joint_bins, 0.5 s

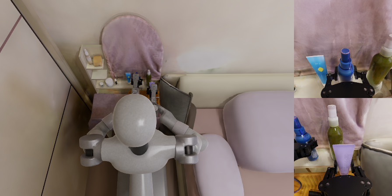R joints 22 27 -55 -98 46 9 -53, 549 -87 61, 96 2 -26, 2 -100 0, 34. L joints -32 11 53 -82 -42 15 47, 619 33 92, 97 -4 -26, -4 -100 0, 40. Camera -162 -22 1141, 50 -2 -87, -1 -100 2

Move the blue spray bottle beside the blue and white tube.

128 128 128 128 128 128 128 70 127 126 129 136 129 123 125 101
